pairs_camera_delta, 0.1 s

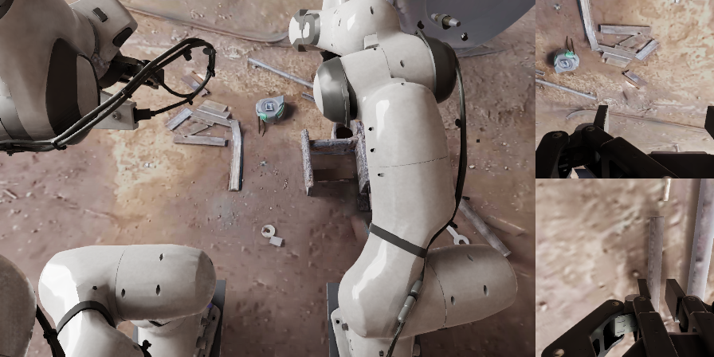R 191 -322 1216, 1 46 89, -50 78 -39, 23. L -247 -173 684, 4 -2 100, -100 -5 4, 89. Camera 969, -2 -46 -89

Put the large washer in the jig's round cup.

R: position x=+0 y=-1 z=-2 rotation rx=-0.1 ry=+0.0 rz=-0.1 grip=-1
